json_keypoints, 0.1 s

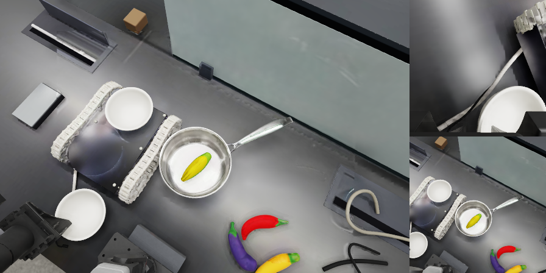R -36 216 36, 42 24 -87, 87 -36 33, 36. Camera 162 -48 668, 28 16 -95, 54 -84 2
{"arm": {"points": [-86.6, 187.2, 141.0, -60.2, 226.4, 27.2, -11.1, 206.3, 45.4]}}

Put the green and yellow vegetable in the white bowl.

{"arm": {"points": [-92.3, 188.8, 160.0, -66.5, 228.5, 46.2, -17.6, 208.2, 64.0]}}
